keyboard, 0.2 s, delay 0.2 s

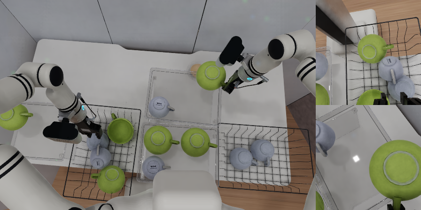R 247 799 313, -14 99 8, 56 1 83, 12. L -222 818 140, 15 95 -26, -97 19 15, 31. Camera 1032, 0 96 29, 100 0 0

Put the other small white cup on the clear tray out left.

R> a2 f11 w3 q4 l1 x12 L> a5 f7 w3 k3 q2 j3
